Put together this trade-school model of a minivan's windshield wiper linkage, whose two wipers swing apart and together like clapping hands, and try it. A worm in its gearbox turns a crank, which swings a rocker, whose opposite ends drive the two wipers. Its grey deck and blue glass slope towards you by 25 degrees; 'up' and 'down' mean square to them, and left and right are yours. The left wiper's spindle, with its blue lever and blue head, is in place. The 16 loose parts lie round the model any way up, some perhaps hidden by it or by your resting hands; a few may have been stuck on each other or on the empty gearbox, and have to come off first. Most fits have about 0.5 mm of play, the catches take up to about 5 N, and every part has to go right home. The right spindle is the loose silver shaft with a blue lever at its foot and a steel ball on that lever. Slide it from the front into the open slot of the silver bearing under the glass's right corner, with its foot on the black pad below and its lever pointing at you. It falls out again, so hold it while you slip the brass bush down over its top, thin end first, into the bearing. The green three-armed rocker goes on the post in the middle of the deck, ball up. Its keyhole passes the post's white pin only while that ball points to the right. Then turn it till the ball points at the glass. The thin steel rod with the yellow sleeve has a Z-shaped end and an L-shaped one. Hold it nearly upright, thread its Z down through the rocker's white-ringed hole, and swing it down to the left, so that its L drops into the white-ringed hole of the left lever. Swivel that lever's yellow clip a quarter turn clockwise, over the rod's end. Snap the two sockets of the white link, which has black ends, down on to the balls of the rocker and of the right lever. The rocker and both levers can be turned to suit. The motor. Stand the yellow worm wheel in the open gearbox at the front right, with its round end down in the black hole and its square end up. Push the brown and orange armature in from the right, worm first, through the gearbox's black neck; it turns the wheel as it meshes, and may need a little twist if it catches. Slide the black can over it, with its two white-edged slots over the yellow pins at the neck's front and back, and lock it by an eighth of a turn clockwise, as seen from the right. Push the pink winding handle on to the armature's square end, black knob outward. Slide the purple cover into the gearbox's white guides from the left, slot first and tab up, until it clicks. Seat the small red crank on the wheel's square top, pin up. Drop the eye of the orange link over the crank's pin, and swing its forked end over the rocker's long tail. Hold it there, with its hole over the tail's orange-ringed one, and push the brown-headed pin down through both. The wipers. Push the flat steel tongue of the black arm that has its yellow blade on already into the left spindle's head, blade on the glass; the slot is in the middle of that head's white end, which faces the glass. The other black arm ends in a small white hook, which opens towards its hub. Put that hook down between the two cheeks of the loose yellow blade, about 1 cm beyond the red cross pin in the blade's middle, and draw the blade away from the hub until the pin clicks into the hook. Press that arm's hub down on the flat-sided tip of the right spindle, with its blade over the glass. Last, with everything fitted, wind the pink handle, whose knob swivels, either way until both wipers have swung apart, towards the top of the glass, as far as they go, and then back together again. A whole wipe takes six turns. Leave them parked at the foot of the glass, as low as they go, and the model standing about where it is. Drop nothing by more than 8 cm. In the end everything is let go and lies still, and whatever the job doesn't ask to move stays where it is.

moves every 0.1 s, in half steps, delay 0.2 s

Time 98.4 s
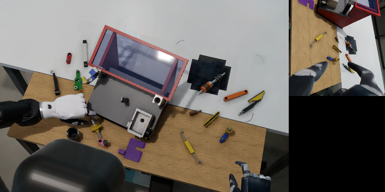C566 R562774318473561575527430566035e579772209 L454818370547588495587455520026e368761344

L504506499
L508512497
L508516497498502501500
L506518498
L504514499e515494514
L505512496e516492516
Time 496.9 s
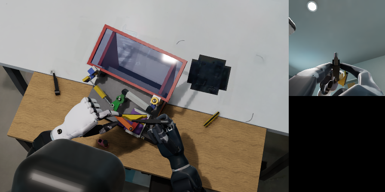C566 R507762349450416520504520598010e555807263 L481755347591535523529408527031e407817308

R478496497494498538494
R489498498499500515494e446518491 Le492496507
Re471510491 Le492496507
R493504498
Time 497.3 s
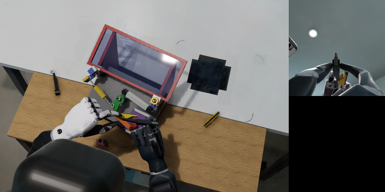C566 R501761348476406523494525597010e538815261 L481755347591535523529408527031e406817308

R493504498
R496502499
hold
hold
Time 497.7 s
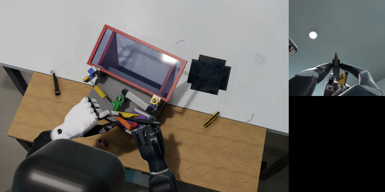C566 R502761348477405523494525597010e536816260 L481755347591535523529408527031e405817308

hold
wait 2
L506502504500502500500
L510506509499504498500
L513508513
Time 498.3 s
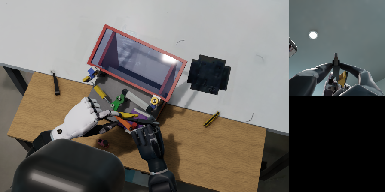C566 R501761348477406523494525597010e535816260 L481755347591535523529408526031e405817308

L514510510499504496500
L510504503
L510506503e488496508
L510508505501504497500e483492512
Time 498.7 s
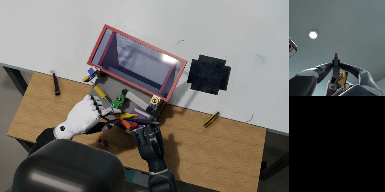C566 R501761348477406523494525597010e535816260 L483756349592533521527407526031e406817309

L509510508
L509510508500502500500
L510506505
L508506506500504500500e489494512
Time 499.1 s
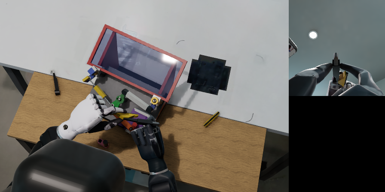C566 R501761348477406523494525597010e535816260 L484757350593531520526407525031e404816311

L508504504e484492514
L503504503500502500485
L501502502497502499485
L500502500497502499495
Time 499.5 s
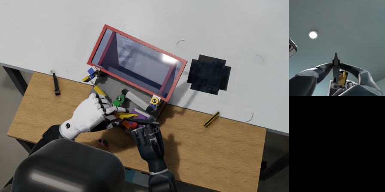C566 R501761348477406523494525597010e535816260 L485758350593531519526406524026e403815312

hold
hold
hold
L502502499500500500487
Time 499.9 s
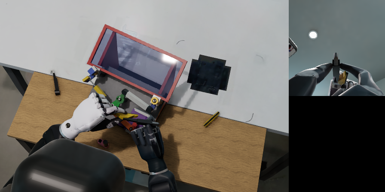C566 R501762348477406524494525597010e535816260 L485758351593530519525406524015e403815312

L500500500500500500487
L500500500500500500494
L502500499500500500494
L500500500500500500494
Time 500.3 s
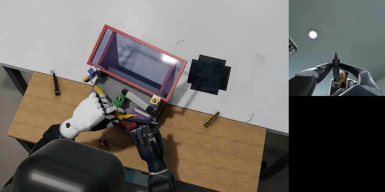C566 R501762348477406524494526596010e535816260 L485758351594530518525406524010e403815312

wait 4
R502500499500500500524
R502500499500500500524
R500500500500500500514
R497500499500500500505
hold
hold
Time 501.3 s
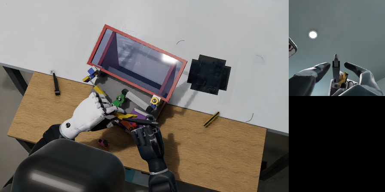C566 R501762348477406524494526597024e535816260 L485758351594530518525406524010e403815312

hold
R501510497
R504518494
R505516496
R504518499e482506483
R504516499e480506484
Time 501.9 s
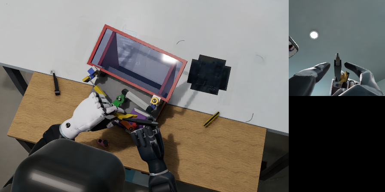C566 R501763347477405523494525597025e535817259 L485758351594530518525406524010e403815312

R501520497
R498520494
R501518496
R501518497
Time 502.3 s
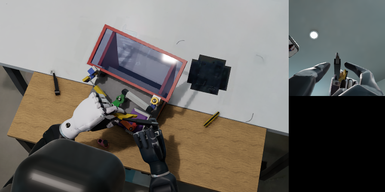C566 R503765347477405523495525597025e533817257 L485758351594530518525406524010e403815312

R502512499
R500506500
Re492502496
hold
